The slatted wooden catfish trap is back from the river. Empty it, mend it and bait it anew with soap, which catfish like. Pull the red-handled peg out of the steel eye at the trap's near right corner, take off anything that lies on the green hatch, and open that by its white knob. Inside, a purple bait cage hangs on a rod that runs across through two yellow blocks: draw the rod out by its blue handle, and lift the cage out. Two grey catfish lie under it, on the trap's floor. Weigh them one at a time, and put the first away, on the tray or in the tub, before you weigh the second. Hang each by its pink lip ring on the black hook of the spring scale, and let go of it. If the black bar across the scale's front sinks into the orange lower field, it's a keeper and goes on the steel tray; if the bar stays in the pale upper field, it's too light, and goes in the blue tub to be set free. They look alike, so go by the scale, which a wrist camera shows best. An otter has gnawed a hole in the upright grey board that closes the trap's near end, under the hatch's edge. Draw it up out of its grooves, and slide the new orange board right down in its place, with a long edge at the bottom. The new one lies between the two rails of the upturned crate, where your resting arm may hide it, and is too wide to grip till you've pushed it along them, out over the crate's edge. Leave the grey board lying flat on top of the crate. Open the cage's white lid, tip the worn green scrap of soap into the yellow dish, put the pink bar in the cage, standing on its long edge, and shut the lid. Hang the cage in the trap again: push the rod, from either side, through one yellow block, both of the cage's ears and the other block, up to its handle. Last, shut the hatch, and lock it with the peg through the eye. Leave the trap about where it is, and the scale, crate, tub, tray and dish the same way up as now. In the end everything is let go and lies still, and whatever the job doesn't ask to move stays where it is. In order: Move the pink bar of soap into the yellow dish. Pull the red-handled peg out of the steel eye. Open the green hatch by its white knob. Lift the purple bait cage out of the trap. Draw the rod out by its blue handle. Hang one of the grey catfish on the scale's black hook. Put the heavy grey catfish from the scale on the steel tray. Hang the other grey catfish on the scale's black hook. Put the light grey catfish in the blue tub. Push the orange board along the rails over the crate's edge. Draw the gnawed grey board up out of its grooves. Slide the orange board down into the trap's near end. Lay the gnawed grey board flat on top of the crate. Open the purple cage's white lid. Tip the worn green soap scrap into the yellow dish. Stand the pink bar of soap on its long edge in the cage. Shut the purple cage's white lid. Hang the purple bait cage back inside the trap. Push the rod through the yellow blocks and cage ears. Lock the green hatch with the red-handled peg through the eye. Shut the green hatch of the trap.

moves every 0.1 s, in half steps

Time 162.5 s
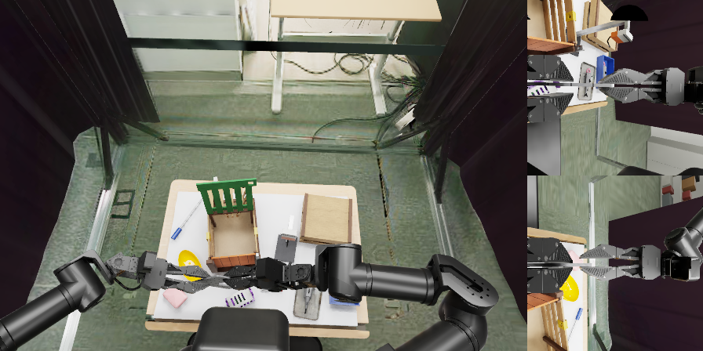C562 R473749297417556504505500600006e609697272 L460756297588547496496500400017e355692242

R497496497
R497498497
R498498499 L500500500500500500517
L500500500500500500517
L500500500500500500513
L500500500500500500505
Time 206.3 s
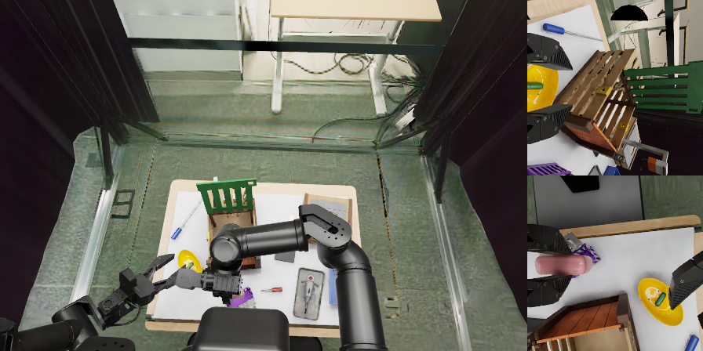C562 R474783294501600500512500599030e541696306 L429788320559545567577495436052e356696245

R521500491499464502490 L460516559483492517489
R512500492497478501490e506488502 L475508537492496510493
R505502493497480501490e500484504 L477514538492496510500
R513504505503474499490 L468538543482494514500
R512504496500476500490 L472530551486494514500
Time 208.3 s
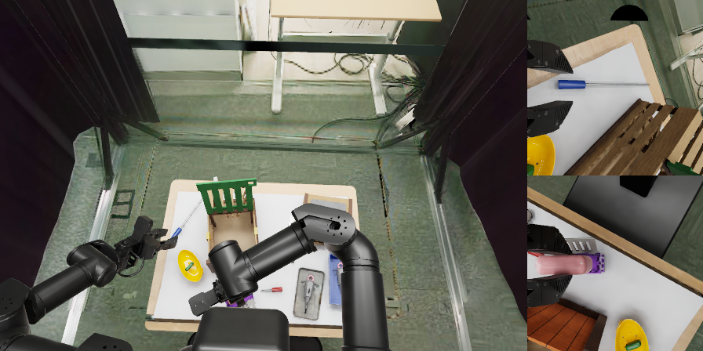C562 R478788292500600500454500589030e542683307 L412811350530582550586500448042e361702261

L494506500
L492504499
L492504499
L492504499
L492504499
L494504498
L496502499
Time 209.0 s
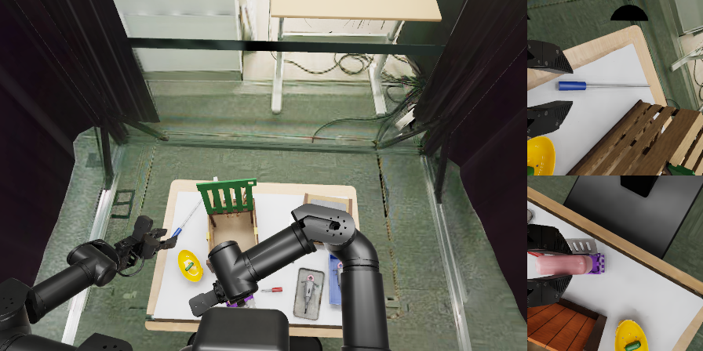C562 R478789292500600500454500589030e542684307 L412812350529582549586500449042e361702261

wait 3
R500522500
R501544498
R502546494
R502534494
R499526497
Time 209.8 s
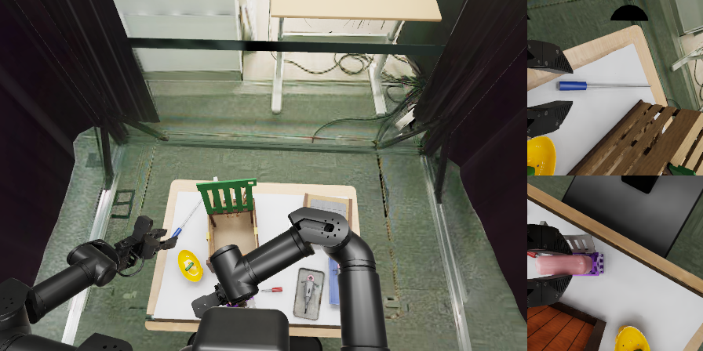C562 R479797292500600501453499588030e541688307 L411812350529582549586500449042e361702261

R499526497e501530496
R499532497e502536494
R500536494
R501538496
R501540496
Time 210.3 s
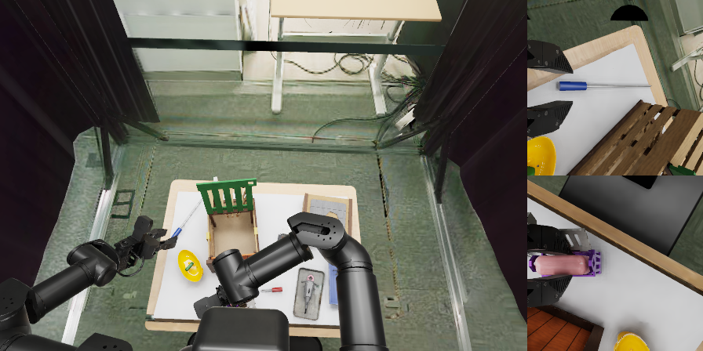C562 R478805292500600501453499588030e541694306 L411812350529582549586500449042e361702261

R501524496498500499514e502528494
R501508496498500499509e503518497
R497500497497502501507
R498500495
R498500495
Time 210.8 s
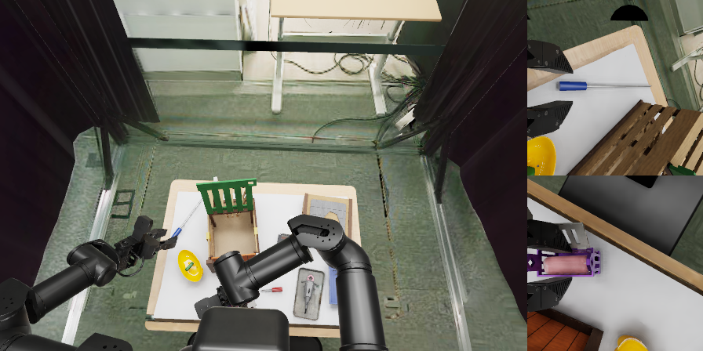C562 R479807292500600501453499588037e542697306 L411812350529582549586500449042e361702261

R500500496
hold
R499460497
R499420497
R492438505
R493478506
hold
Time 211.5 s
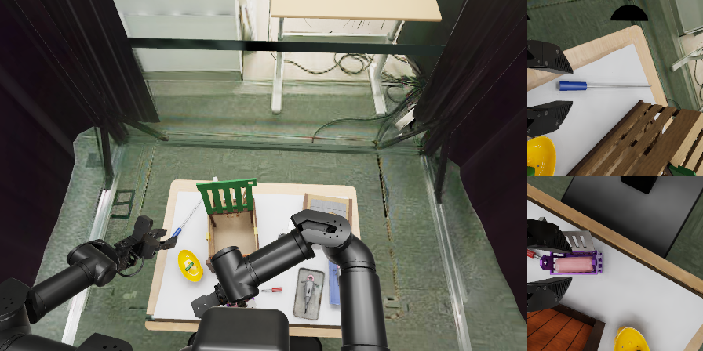C562 R478797292500600500453500588038e543692307 L411812350529582549586500449042e361702261

hold
R505494487500500500526
R511490476500498500526
R514498463498498499520
R518510460498498499508
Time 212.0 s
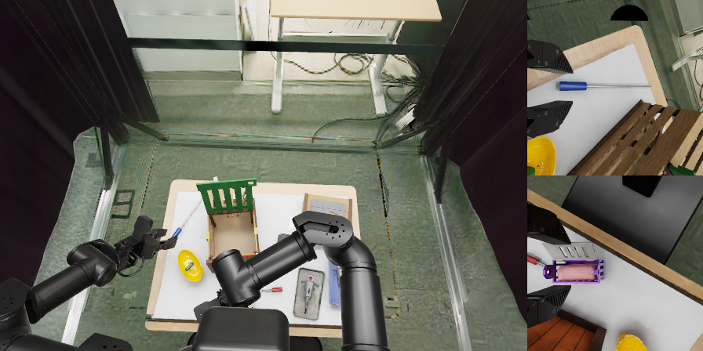C562 R481796287501600501453500588063e544694306 L411812350529582549586500449042e361702261

R509530471e499514497
R502546490e494512498
R495526519
R485502533
R476488546
